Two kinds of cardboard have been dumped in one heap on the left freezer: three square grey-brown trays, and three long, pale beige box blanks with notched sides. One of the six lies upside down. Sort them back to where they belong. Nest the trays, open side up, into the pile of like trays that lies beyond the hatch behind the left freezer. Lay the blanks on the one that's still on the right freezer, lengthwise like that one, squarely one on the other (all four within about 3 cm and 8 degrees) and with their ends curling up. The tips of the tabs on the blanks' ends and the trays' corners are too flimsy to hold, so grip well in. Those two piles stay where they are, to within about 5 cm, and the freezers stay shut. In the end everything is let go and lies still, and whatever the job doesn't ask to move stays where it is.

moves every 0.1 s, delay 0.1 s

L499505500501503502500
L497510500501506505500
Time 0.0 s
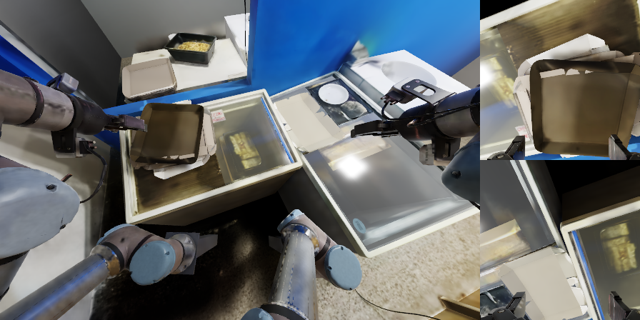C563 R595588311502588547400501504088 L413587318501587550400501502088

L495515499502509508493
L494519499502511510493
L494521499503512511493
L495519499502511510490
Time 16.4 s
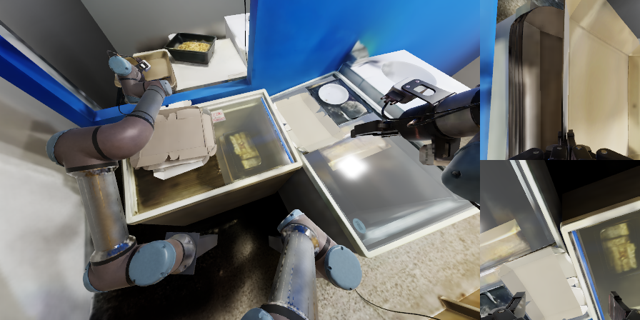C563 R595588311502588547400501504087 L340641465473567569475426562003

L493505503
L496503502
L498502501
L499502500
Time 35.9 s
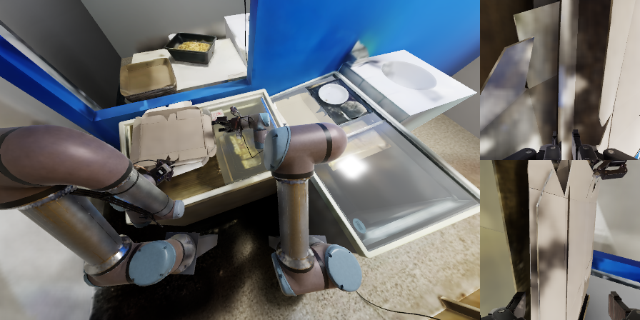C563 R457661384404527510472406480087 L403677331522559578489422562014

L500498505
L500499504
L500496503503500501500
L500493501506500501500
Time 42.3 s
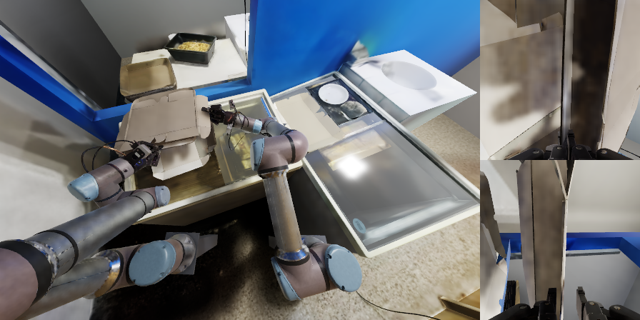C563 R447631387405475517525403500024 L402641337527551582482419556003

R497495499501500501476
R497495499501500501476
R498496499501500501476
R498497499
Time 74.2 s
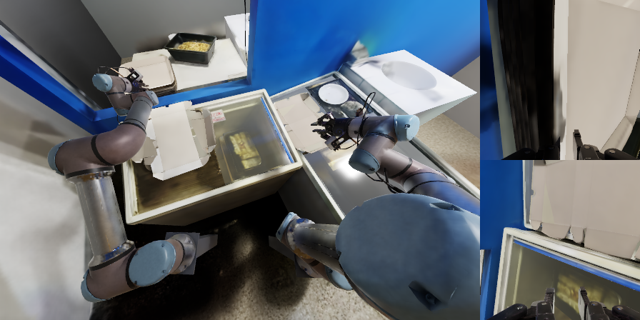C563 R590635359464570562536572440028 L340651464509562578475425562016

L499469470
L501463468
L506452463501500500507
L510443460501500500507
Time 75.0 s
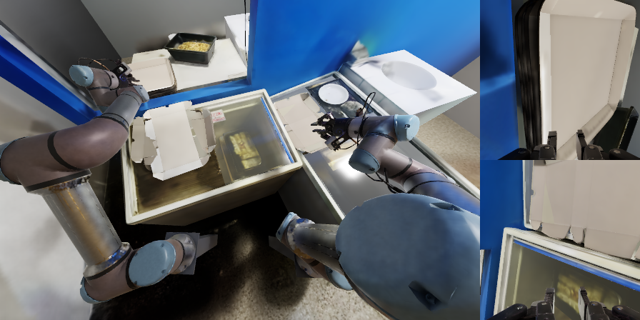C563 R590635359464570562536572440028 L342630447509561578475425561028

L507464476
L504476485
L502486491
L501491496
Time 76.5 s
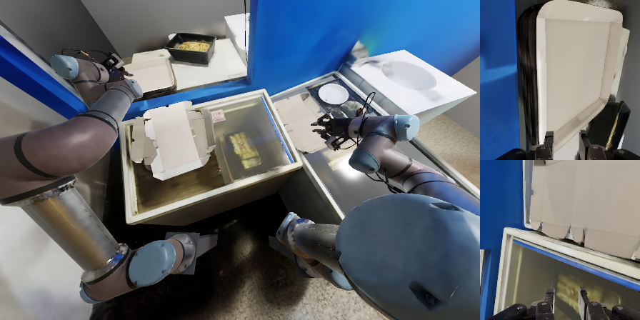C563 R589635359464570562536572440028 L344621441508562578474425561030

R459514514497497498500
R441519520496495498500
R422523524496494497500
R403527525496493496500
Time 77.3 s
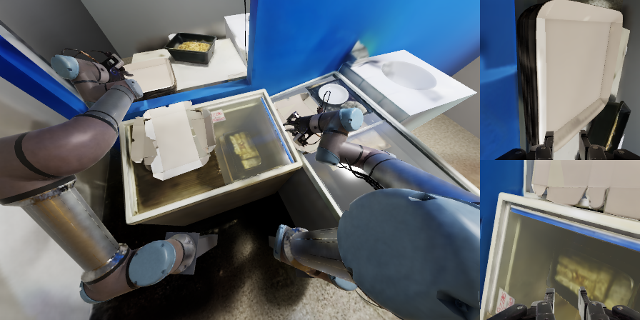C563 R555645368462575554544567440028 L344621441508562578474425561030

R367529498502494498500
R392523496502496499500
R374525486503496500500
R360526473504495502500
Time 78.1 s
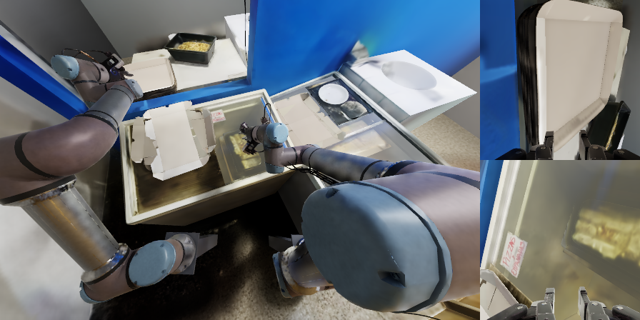C563 R496657363458573554549568446028 L344621441508562578474425561030

R376520438505496507500
R398517447504497506500
R389518432504496508500
R388518419504496510500
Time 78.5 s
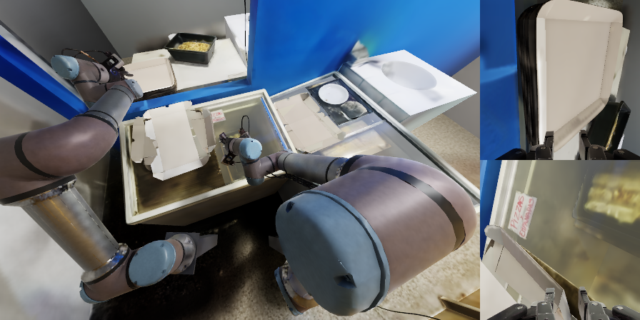C563 R466662350452568555547573451028 L344621441508562578474425561030

R412514433503497508500
R411515422503496510500
R416514417502496510500
R418514412502496511500
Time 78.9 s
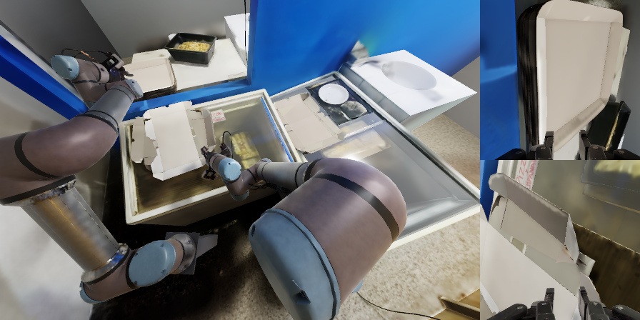C563 R443666333446563555543578454028 L344621441508562578474425561030

R426513413501496511500
R440511423501497510500
R456508441500498508500
R473505462500499505500
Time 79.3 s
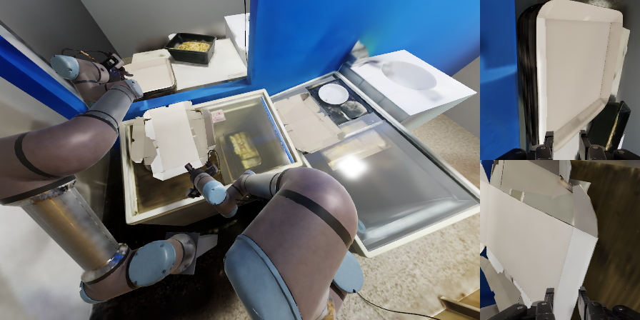C563 R428669315439558554539581456028 L344621441508562578474425561030

R484503478500499503500
R492502489
R496501495
R498501498
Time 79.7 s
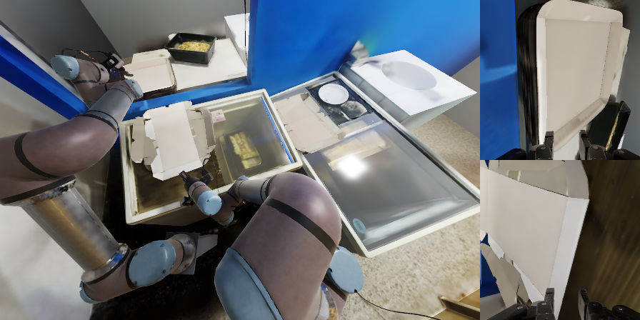C563 R422670308437556554536582456028 L344621441508562578474425561030

hold
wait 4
R498504504500501501500
R495508508501502501500
R493512511501502501500
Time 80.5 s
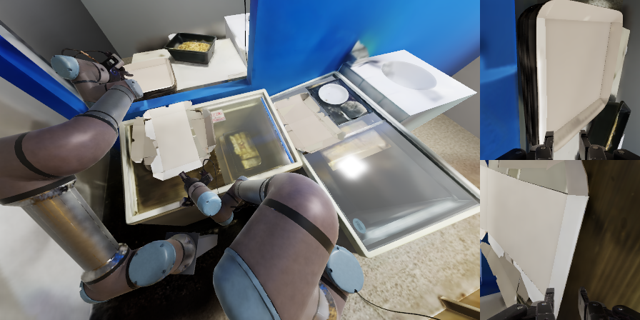C563 R422670308437556554536583457028 L344621441508562578474425561030

R491514513501503502500
R490516513502503502500
R490517514502503502500
R490517514502503502500
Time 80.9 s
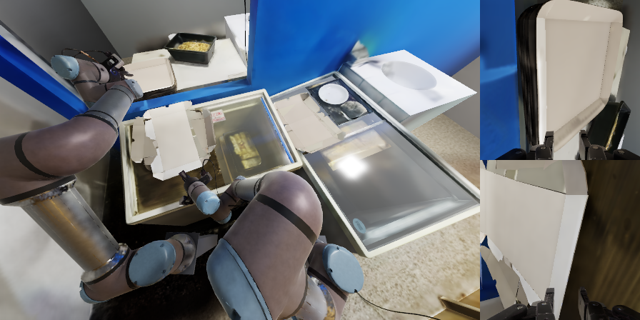C563 R420673310437554556534584457028 L344621441508562578474425561030

R491515513502502502500
R491513514
R492511515
R492509517
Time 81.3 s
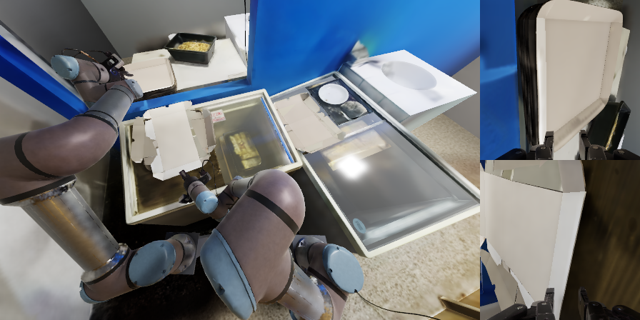C563 R417678314437552558532585458028 L344621441508562578474425561030

R493508518
R494507517
R494507516
R495506514
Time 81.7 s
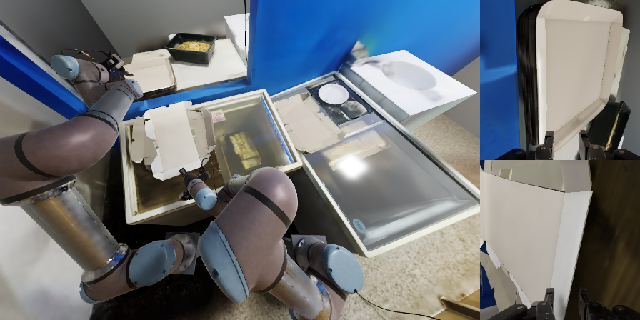C563 R416679318437552558531585458028 L344621441508562578474425561030

R496505513
R496505512
R497504509
R498497508505501505489
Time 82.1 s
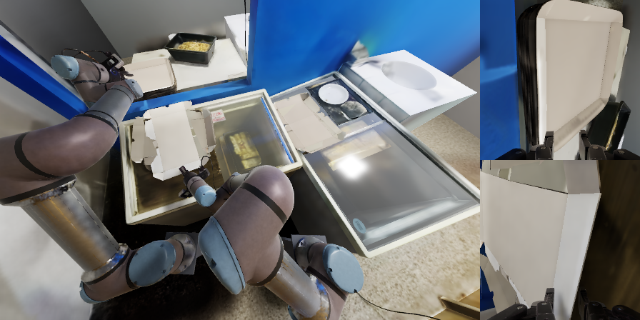C563 R414680321437552558531585458028 L344621441508562578474425561030

R499490507511502511489
R500483507516502516489
R500480506520503520490
R500483504516502516478
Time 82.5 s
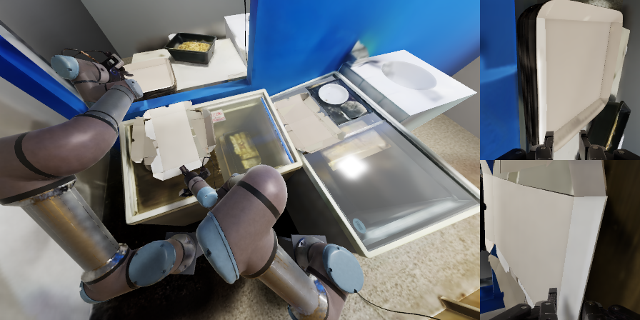C563 R414679323435543563524590464020 L344621441508562578474425561030

R501487502511501512482
R501492501506501507482
R501495500503500503482
R501498501502500501492
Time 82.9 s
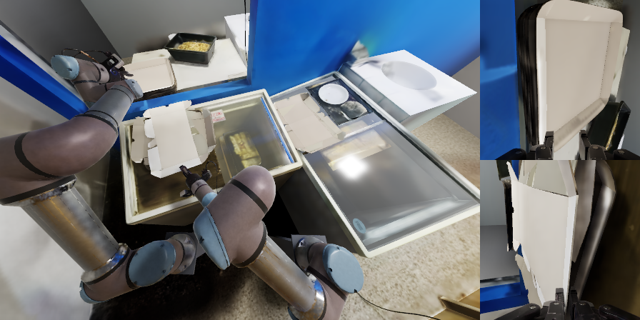C563 R414675324432528567513596474006 L344621441508562578474425561030

R500499500
hold
hold
hold
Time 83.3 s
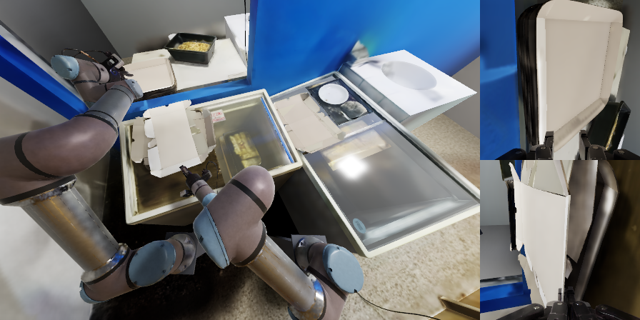C563 R414675324431527568513596475002 L344621441508562578474425561030

hold
R502488498501500502498
R503476497503500504498
R514457497505500505498
R525439499506501507498
R543434505505501505498
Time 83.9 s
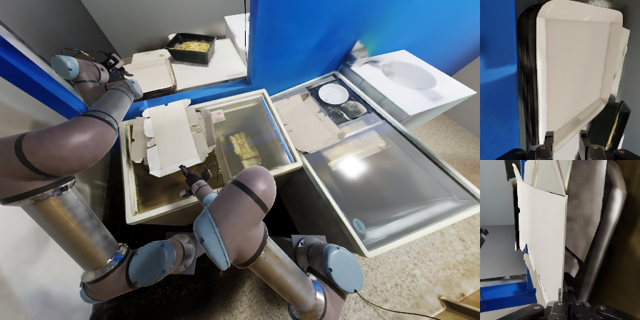C563 R415670323431524568511597477002 L344621441508562578474425561030

R559434511503501503498
R550451510
R557454512
R562455514
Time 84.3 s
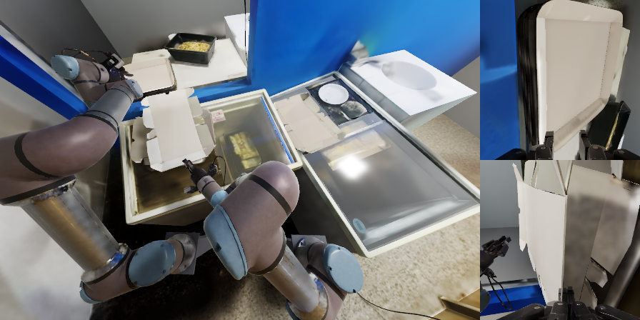C563 R428654325431519570508598480002 L344621441508562578474425561030

R570452516499500499498
R557462513
R561461514
R564459515499500498498
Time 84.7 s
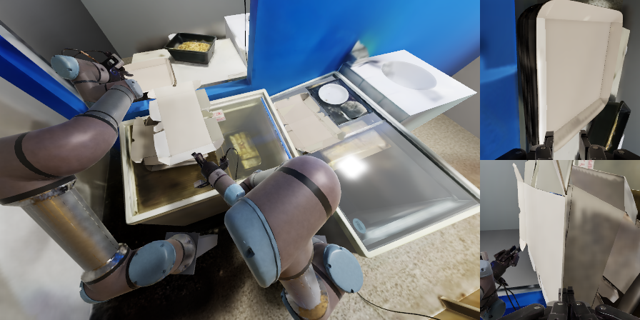C563 R443644329431520569508598480002 L344621441508562578474425561030

R571455517
R577450518499500498498
R561461514
R563460514
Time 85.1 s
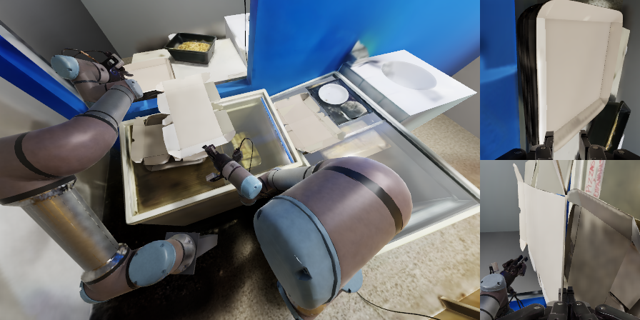C563 R457635333431522569510597479002 L344621441508562578474425561030

R565459514498500499498
R572455516
R577451518498501498498
R561462513
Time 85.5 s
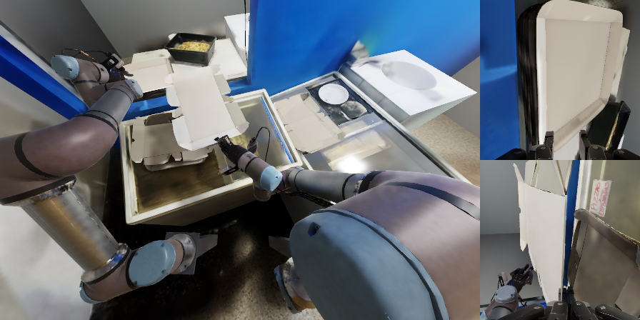C563 R475624337432523569511597478002 L344621441508562578474425561030

R562461513
R564459514498500499498
R571455516
R577451518498500498498
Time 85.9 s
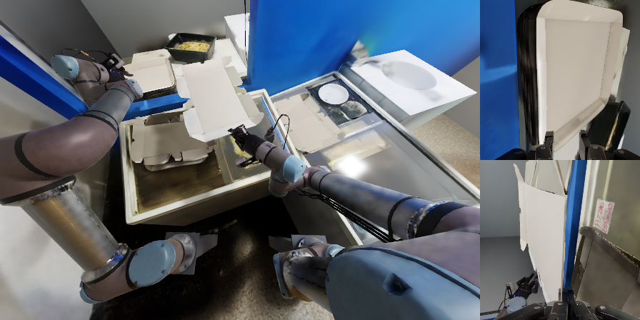C563 R488615340432525569512597477002 L344621441508562578474425561030

R561461513
R562460513
R564457514
R571453516499500499498
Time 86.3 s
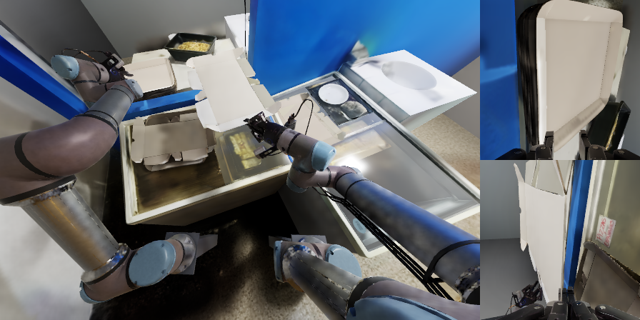C563 R507604344433527569514596475002 L344621441508562578474425561030

R577449518
R560460514
R562458514499500499498
R563458514
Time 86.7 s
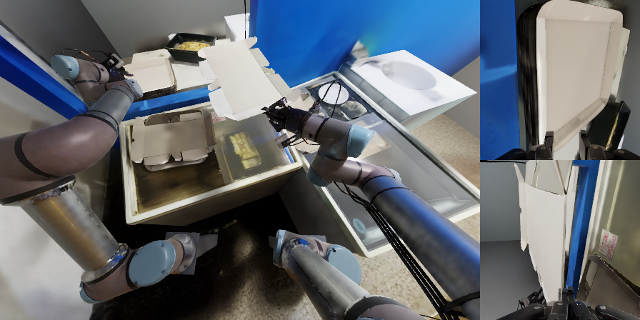C563 R523594348433528568514596475002 L344621441508562578474425561030

R569454516499501498498
R565457515
R558460513
R541471508
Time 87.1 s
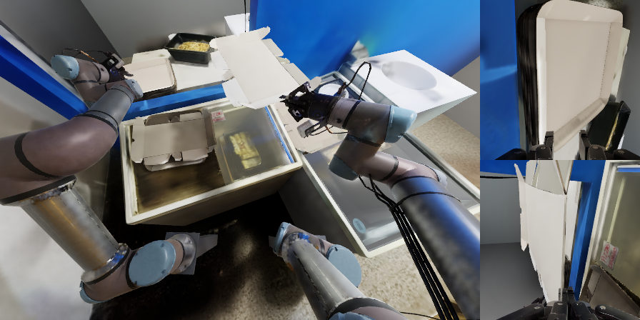C563 R537585352434530568516595474002 L344621441508562578474425561030

R526481504
R514489502
R507494500
R503496500
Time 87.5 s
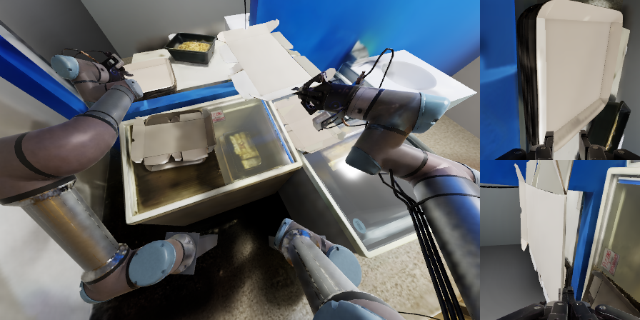C563 R545580353434530569516595473002 L344621441508562578474425561030

R501497500
R500498500
hold
hold
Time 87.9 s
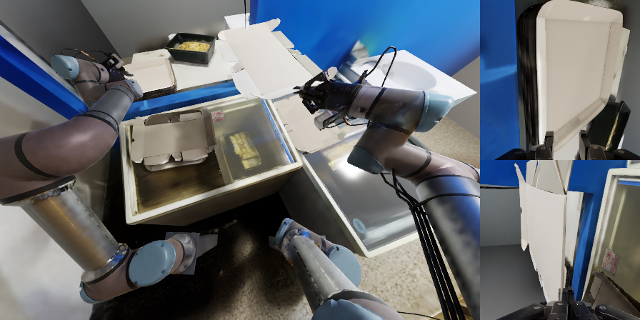C563 R546579353434530569516595474002 L344621441508562578474425561030

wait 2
R503503502
R514510510499500499498
R529521522498500498498
R550536536497501496498
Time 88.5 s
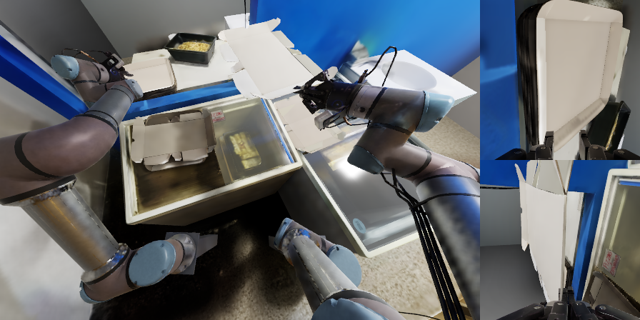C563 R547580354434531569516595473002 L344621441508562578474425561030

R570551548497501495498
R590567556496502494498
R575557545497501495498
R588569546497501495498
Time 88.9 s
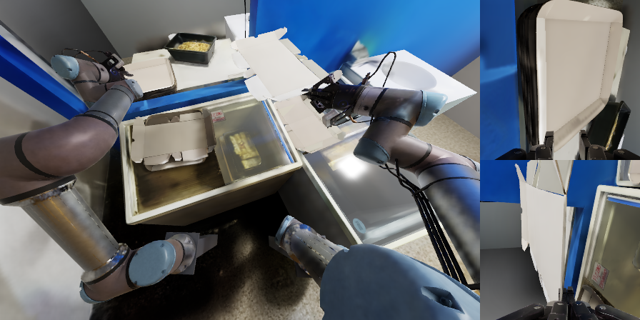C563 R564592366436535569520594471002 L344621441508562578474425561030

R599582544497501496498
R581568534497500497498
R594583533497500497498
R603596528498500497498
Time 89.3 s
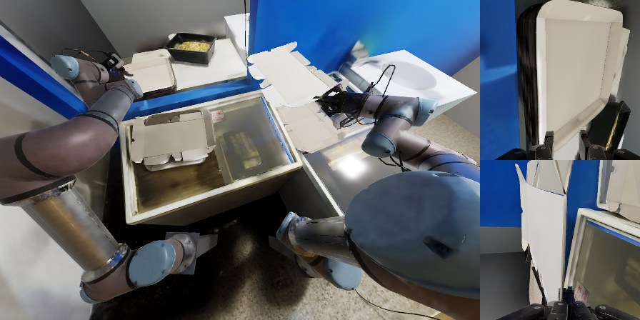C563 R582607374438538568523592469002 L344621441508562578474425561030

R584580520
R593593516
R596602509
R577583505
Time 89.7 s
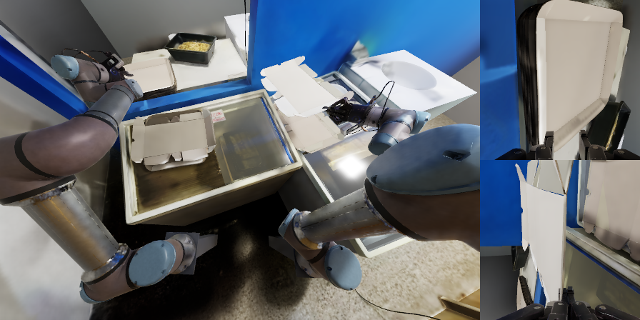C563 R604627380439541568525591468002 L344621441508562578474425561030

R580592500
R578595494500499500498
R577598489
R571595485501499501498
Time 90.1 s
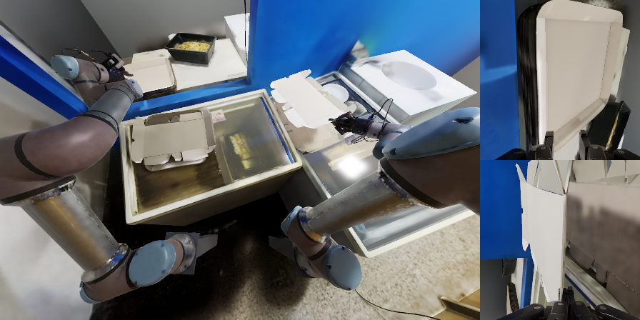C563 R624649380439541568525591468002 L344621441508562578474425561030

R559583484
R543563486
R527542490
R515525494
